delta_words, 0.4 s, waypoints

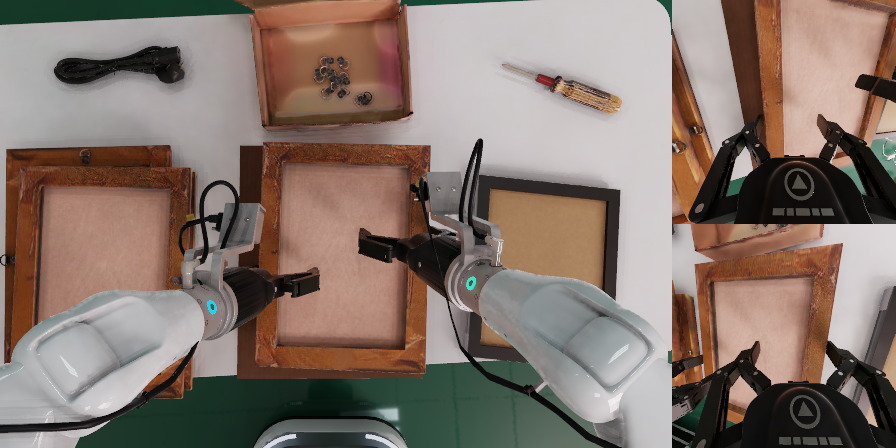R 97 796 44, -26 92 28, 96 26 5, 103. L -66 793 -17, 28 95 14, 96 -28 -4, 91. Camera 856, 1 100 7, 100 -1 0

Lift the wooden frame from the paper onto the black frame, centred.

R right 78 up 16 near 5 cw 1 tipleft 2 close 2 L right 134 up 31 near 1 tipaway 3 cw 3 tipright 6 close 12
